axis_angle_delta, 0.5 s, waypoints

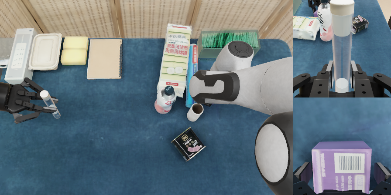R 516 -251 28, 0 0 -100, -96 28 0, 85. L 348 285 262, 6 -83 -55, -100 -8 0, 21. Camera 156 -8 860, 36 2 -93, 7 -100 1

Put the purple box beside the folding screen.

right position: 0.1 0.0 -0.1; rotation: -0.08 -0.08 0.99 0.7; gripper: 2.2
left position: 0.0 0.0 0.0; rotation: 0.74 -0.66 0.13 0.5; gripper: 0.0
